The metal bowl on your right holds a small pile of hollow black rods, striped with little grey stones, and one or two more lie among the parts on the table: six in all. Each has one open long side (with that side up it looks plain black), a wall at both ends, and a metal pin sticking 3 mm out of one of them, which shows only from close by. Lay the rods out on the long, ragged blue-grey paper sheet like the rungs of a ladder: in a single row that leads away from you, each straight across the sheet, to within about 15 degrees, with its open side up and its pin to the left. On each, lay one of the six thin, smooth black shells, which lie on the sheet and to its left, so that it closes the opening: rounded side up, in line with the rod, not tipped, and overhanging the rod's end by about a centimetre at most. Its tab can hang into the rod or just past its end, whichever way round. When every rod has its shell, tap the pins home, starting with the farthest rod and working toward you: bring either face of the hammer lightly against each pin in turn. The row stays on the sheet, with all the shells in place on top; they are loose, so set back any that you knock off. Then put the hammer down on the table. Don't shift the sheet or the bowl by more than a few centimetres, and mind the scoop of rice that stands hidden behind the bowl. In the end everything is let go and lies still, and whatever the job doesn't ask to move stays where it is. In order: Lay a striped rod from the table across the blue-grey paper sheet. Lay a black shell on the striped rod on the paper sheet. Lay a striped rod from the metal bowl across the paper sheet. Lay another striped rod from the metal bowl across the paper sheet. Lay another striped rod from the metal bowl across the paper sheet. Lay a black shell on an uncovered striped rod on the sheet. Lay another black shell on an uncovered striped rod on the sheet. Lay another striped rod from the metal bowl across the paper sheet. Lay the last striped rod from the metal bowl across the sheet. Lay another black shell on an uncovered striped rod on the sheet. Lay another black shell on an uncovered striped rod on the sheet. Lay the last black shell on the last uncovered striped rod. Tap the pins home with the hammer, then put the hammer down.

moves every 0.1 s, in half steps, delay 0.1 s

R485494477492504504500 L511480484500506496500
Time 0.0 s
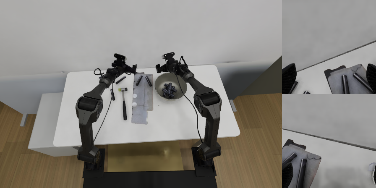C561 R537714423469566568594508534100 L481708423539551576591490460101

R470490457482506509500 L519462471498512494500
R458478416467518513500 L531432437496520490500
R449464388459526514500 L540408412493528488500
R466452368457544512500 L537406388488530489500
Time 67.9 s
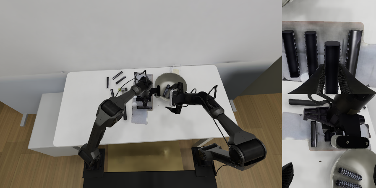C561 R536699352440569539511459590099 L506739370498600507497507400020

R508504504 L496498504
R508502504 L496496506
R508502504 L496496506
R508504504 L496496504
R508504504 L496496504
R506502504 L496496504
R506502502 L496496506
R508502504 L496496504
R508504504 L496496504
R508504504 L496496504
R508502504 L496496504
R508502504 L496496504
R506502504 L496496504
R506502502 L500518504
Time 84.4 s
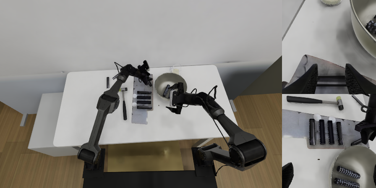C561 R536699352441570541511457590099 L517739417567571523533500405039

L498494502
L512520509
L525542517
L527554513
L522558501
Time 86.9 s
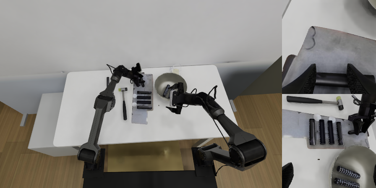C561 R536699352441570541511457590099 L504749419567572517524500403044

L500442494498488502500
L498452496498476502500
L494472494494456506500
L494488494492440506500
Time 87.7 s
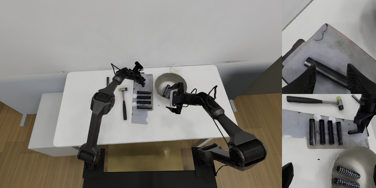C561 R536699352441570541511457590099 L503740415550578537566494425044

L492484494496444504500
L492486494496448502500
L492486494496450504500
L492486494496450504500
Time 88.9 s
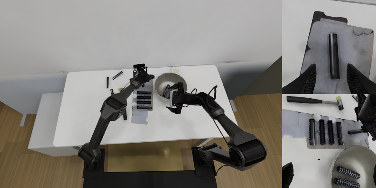C561 R536699352441570541511457590099 L499736409492587548598498520044

L490498502500494506500
L492496504
L492496504
L492496504
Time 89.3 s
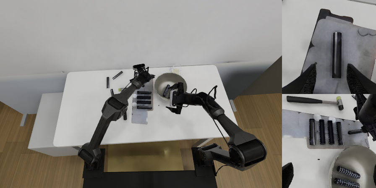C561 R536699352441570541511457590099 L499736409491588547597498523044

L492498504
L494498502
L494498502
L494498504
L494498504
L492498504
L492496502
L494496502
L494496502
R498506508488510501460 L501522512494504498500
R495512516476518503460 L509548522488506489500
R493522530456534504460 L509562526486508489500
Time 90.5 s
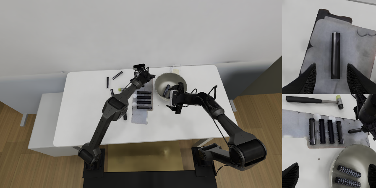C561 R537700353442570541514460590075 L500738410493588547598497522044

R490532540442546505463 L503568528488506493500
R496540546436558501476 L495554526494504498500
R502546548436564497492 L493540522
R508550550442570493500 L491524516
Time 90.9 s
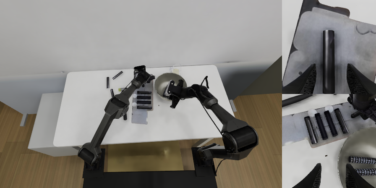C561 R536704360451580533541487591030 L502749413499591541598492519044

R512552551446574490500 L491512514
R518550553455578486500 L492504510
R524550553461580484500 L492502506
R527548555469582481500 L490500504500500504469
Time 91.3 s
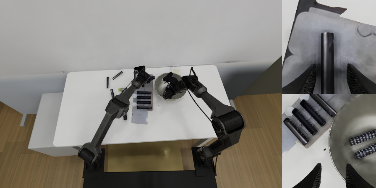C561 R539712370469591526575507566029 L503751415500591541598492519044

R529548555475584479500 L490500504500500504469
R531544556483586477500 L490500504500500504483
R533542556489588477500 L490500504
R536536554497588478500 L490500502
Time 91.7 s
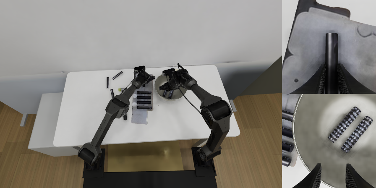C561 R544721381495597523599502515029 L503751415500591541598492519018

R536534554503588476500 L490500504
R532538548507572478500 L492486498500500502506
R528542539509558482500 L494470494
R523542527507532488500 L495442476496506504500
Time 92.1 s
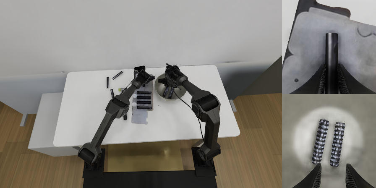C561 R549726389514596524597492475029 L503751415500591541598492519018

R517540519502516492500 L494416460494512504500
R507524512 L480414451488538509500
R502514508 L468424448483562513500
R502504508 L466440446481584513500
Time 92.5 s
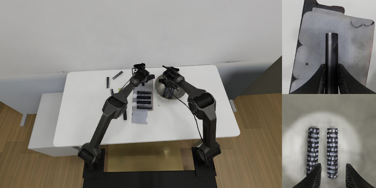C561 R551732391521595523593488465029 L502738407504593535600495502018

R500500508 L460448448483592513500
R500502506 L464446448488596507500
R502502506 L471444445492598504500
R502502506 L477468441494600498500
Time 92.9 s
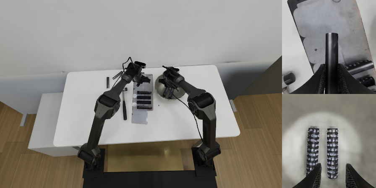C561 R551732391521595523593488465029 L497730400515596523591496458018

R502502506 L479494441496600494500
R502502506 L481524441496600490500
R502502506 L481542441499600486500
R502502506 L483544441505596480500
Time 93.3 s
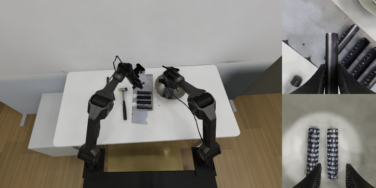C561 R551732391521595523593488465029 L494731390531595505549488413018

R502502506 L485538443509594472500
R500500506 L498530456515578473500
R500500504 L512524466517564473500
L525520479513538483500
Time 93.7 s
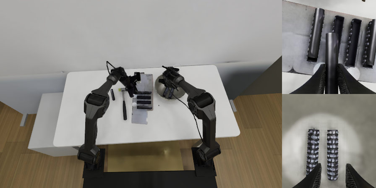C561 R552732391521595523593488465029 L493737382544590492507488401018

L537518488506520490500
L526514493500506496500
L516512493
L504506496
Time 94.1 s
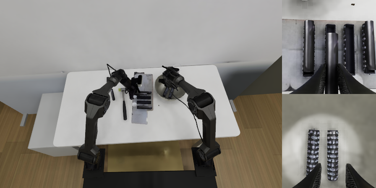C561 R552732391521595523593488465029 L497739381548587491495492400018

L502504498
L500504498
L500504498
L500504498
L500504498
L500504498
L500504498
L500504498
hold
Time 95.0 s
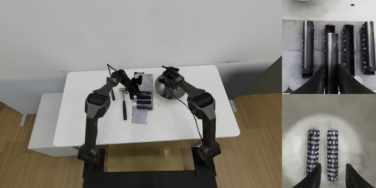C561 R552732392521595523593488465029 L497739381549587491495492400018

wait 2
L518506499
L534510500502500502500
L544514498
L546512500
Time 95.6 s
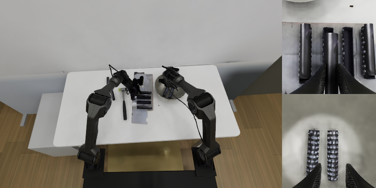C561 R552732392521595523593488465029 L501741379548587489494491401018

L530514503
L518516507
L508520506
L504522508
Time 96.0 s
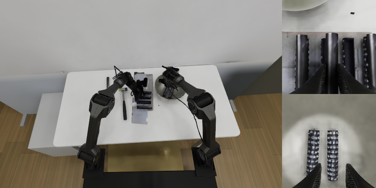C561 R552732392521595523593488465029 L505744379547587490494491401018

L502518506
L502514504
L502508502
L500504500
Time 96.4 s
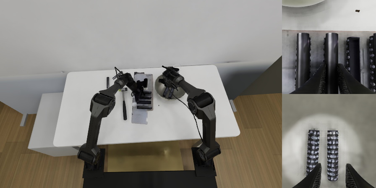C561 R552732392521595523593488465029 L505747380548587491495492400018

hold
hold
hold
R500518502504498492500 L500502498500500500514
R502534506509496484500 L500500498500500500512
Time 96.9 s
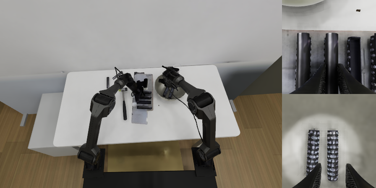C561 R552733392522595524593488465029 L505747380548587491495492400020

R504550508511496480500 L500500498500500500506
R504558504509496478500
R512562509507498482500
R518562511505500486500
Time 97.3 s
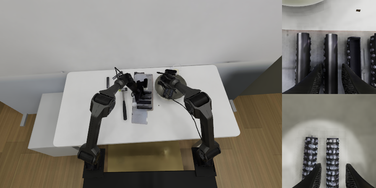C561 R553740394531590530592480466029 L505747380548587491495492400029

R518554511502500492500
R518546507
R516530505
R514522501
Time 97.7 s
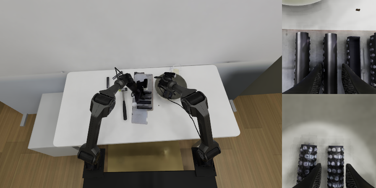C561 R554748396534588532592477467029 L505747380548587491495492400029

R510514496
R506510494
R506508494
R506506492
